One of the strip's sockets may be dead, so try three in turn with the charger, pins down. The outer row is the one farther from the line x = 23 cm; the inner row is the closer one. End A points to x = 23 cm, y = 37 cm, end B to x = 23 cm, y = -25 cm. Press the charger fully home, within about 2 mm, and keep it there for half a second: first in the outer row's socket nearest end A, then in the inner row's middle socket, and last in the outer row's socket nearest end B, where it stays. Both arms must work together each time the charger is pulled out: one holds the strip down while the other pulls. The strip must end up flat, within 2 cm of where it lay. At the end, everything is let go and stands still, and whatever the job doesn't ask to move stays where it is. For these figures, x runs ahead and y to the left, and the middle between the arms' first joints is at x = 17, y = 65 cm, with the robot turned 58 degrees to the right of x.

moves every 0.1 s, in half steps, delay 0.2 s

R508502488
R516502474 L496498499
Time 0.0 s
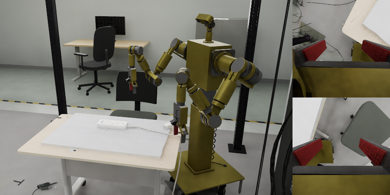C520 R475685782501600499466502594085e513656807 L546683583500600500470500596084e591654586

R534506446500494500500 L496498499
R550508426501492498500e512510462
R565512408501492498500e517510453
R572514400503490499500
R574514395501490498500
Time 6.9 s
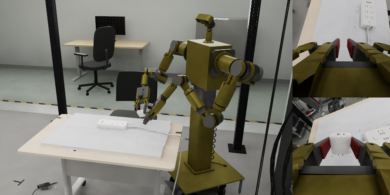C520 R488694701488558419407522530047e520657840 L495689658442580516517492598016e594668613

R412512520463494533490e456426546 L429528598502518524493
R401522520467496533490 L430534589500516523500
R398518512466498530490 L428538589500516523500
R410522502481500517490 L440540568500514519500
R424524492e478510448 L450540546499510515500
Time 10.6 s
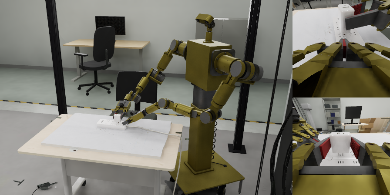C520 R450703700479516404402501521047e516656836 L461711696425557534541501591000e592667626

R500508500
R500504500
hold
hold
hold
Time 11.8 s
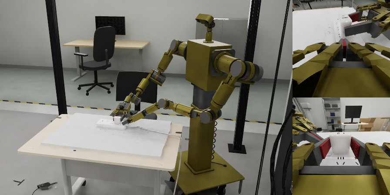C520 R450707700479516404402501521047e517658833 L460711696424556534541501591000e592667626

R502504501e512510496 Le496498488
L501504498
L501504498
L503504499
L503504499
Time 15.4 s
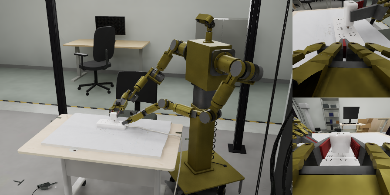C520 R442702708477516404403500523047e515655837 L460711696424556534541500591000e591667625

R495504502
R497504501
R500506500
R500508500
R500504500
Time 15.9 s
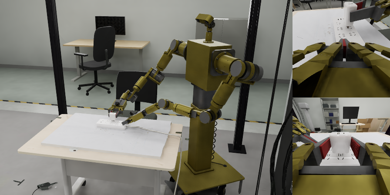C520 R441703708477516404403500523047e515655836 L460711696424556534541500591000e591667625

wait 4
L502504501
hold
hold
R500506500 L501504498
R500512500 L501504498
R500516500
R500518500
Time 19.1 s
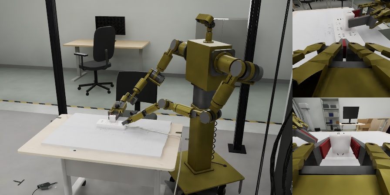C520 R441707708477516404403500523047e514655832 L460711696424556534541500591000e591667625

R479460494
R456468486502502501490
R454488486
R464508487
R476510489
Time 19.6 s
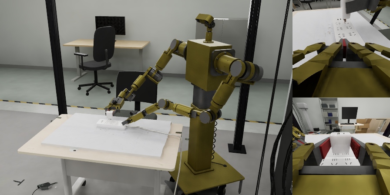C520 R433699706476517404403500524047e511652832 L460711696424556534541500591000e591667625

R487512495
R495504496
hold
hold
hold
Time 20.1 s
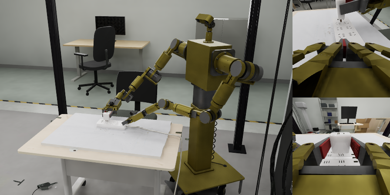C520 R430701705476517404403500525047e508651826 L460711696424556534541500591000e591667625

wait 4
R500502500 L500504500
R497504497
R497506497
R497506497
R497506497 L503504499
R499506497 L501504498
R501508498
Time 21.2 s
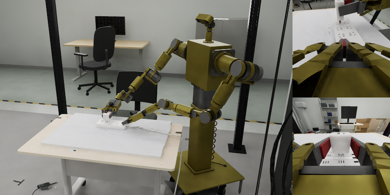C520 R429703704476517404403500525047e508651824 L460711696424556534541501591000e591667625

R498508499 L503504499
R498504499
hold
hold
hold
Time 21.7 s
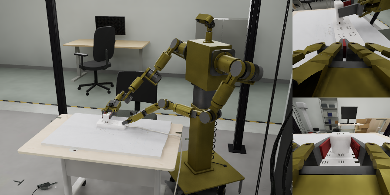C520 R430703704476516404403500524047e508651822 L460711696424556534541500591000e591667625

hold
hold
R499500502
R497500501
R497500503
R499502502
R500502500
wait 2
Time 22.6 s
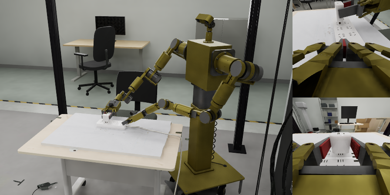C520 R429704704476517404403500524047e508651822 L460711696424556534541500591000e591667625

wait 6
R500506500
R500510500
R500514500
R501516498
R501514498
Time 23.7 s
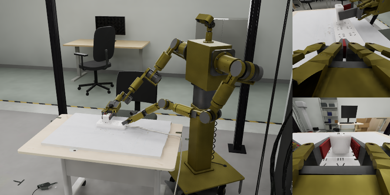C520 R429706705476517404403500524047e507651820 L460711696424556534541500591000e591667625

R502512501
R502508501
R500506500
hold
hold
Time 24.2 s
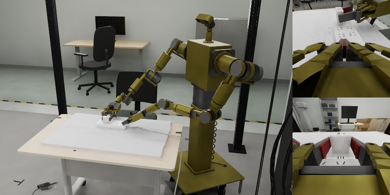C520 R429707704476516404403500524047e507652817 L460711696424556534541500591000e591667625

hold
hold
hold
R500500500500500500509
R500498500
R499498502500500500520
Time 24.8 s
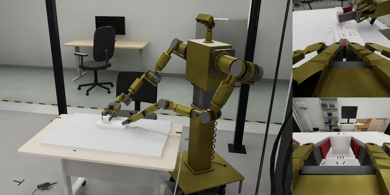C520 R429707704476516404403500524047e507652817 L460711696424556534541500591000e591667625

R502500501500500500519
R500500500500500500515
hold
hold
hold
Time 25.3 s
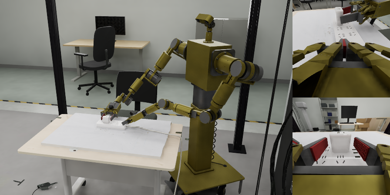C520 R429708704476516404403500524065e508652819 L460711696424556534541500591000e592667625

hold
R503496510500500500509 L503494499
R504492518500500500509 L503484499
R509474535500500500516 L513462494500502500514
R511458551500500500512 L523442489500502500509
R512442555500500500508 L533432484501500503540
R510434555 L543432481499500502540
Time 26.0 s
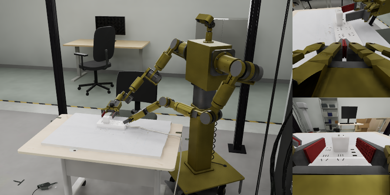C520 R432701712476516404403500524080e509650831 L465703694425557534541500591013e593668622

R509438541 L540446483500500500540
R506448532 L533456484502500501538e523514502
R503466520 L523474489500500500534e521514512
R502480513 L515488495501500498523
R502492505 L506492500500500500510
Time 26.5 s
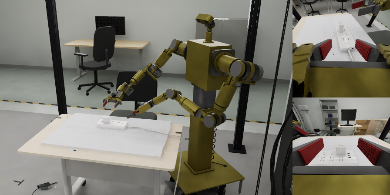C520 R433688721476516404403500524081e511645846 L473692690425557534541500591073e596670618

hold
hold
hold
hold
hold
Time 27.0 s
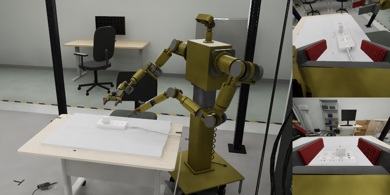C520 R434687721476516404403500524081e511644848 L474691690425557534541500591082e597670619

hold
hold
hold
hold
hold
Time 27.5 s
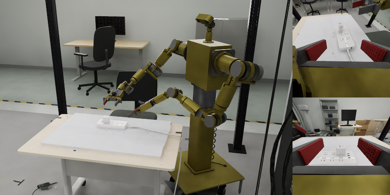C520 R434687721476516404403500524081e511644848 L474691690425557534541500591082e597670619

hold
hold
hold
hold
hold
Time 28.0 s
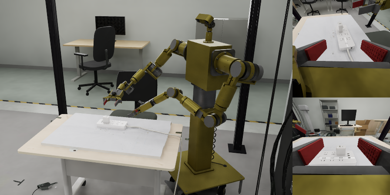C520 R434687721476516404403500524081e511644848 L474691690425557534541500591082e597670619

done
